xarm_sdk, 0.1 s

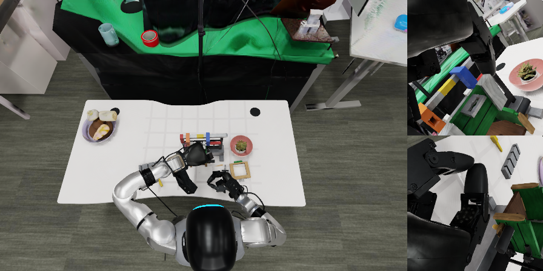R 211 -20 107, -8 99 -13, 100 7 -4, 0, tips -7 85 123, 3 94 122, -44 50 62. L 295 20 214, 30 4 -95, -3 100 3, 86, tips -20 -34 125, -23 -136 125, -52 -47 58. Camera 1 3 1077, 42 -2 -91, -8 -100 -2
right.set_servo_cartesian([211.2, -19.5, 107.2, -161.4, -82.4, 75.8])
right.set_gripper_position(0)
right.move_thumb(-7.2, 84.8, 122.9)
right.move_index(3.2, 93.9, 121.6)
right.move_middle(-43.8, 50.5, 62.1)
left.set_servo_cartesian([295.0, 20.0, 213.9, 178.4, 17.4, -178.5])
left.set_gripper_position(734)
left.move_thumb(-19.6, -34.4, 125.5)
left.move_index(-22.7, -135.8, 124.9)
left.move_middle(-51.6, -47.5, 58.4)

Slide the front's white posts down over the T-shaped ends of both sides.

right.set_servo_cartesian([211.2, -19.6, 106.9, -161.3, -82.4, 75.6])
right.move_thumb(-7.3, 85.2, 122.7)
right.move_index(3.2, 94.2, 121.7)
left.set_servo_cartesian([287.0, 15.6, 208.0, 178.9, 15.9, -180.2])
left.set_gripper_position(607)
left.move_index(-22.9, -136.4, 124.8)
